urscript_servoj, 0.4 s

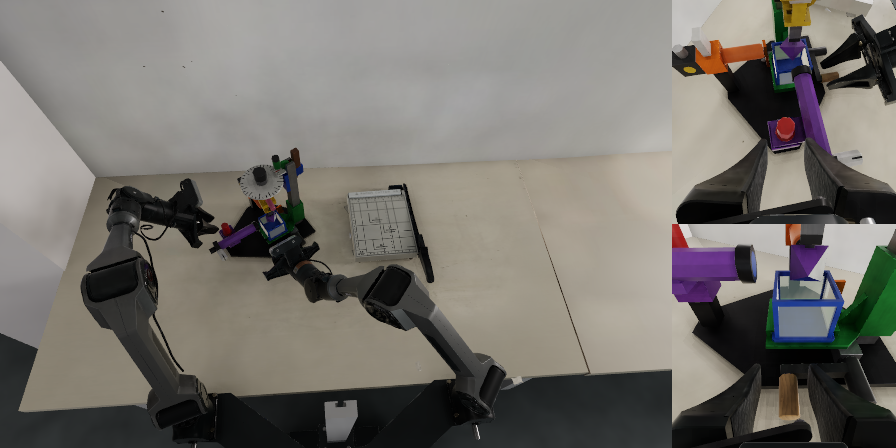R joints 53 136 -78 36 -31 -21, 408 125 3, 75 47 -47, 52 -85 -3, 38. L joints 15 116 -86 -41 67 103, 432 292 115, 23 -56 -80, -92 -38 0, 30. Camera -130 5 992, 53 -3 -85, -6 -100 0
servoj([0.9185, 2.3813, -1.3633, 0.6316, -0.5451, -0.3670]) # right
rq_move(157) # right
servoj([0.2642, 2.0243, -1.5073, -0.7227, 1.1728, 1.7991]) # left
rq_move(179) # left

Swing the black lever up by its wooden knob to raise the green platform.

servoj([0.9174, 2.3854, -1.3633, 0.6316, -0.5451, -0.3672]) # right
rq_move(160) # right
rq_move(178) # left
